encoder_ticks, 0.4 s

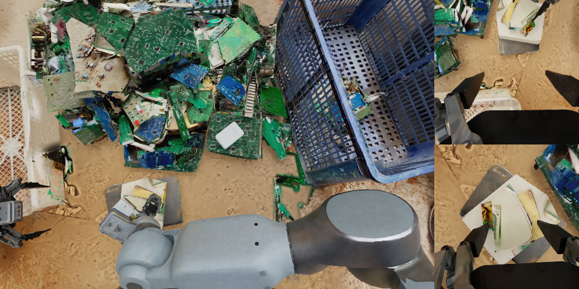R joints -18 86 -81 87 92 -31 51, 238 183 78, 21 27 -94, 83 -56 2, 84. L joints 59 2 25 -100 -25 -5 34, 241 378 184, 8 -42 -91, -98 -21 1, 100. Camera 301 8 796, 19 -5 -98, 4 -100 6
1846,3027,1121,3035,3092,1700,2632,84,2723,2068,2338,910,1760,1994,2433,100

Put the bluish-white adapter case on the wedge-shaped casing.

1903,2998,1133,3121,3144,1667,2664,75,2723,2068,2338,910,1760,1994,2433,101
